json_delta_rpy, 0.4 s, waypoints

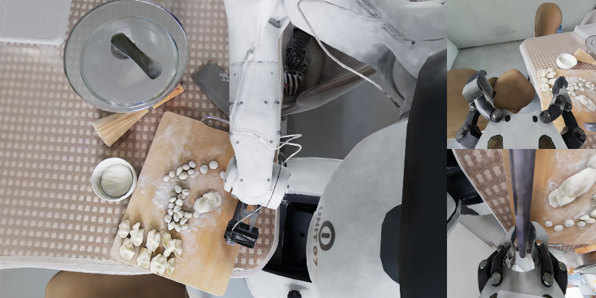R 208 -81 47, 0 0 -100, 98 -17 0, 24. L 357 247 209, 96 -14 -24, -15 -99 0, 120. Camera 252 6 910, 3 -20 -98, -99 -15 0

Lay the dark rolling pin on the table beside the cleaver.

{"right": {"position": {"x": 1.4, "y": -9.2, "z": 5.3}, "rotation": {"roll": 0.0, "pitch": -0.2, "yaw": 0.2}, "grip": 0.13}}
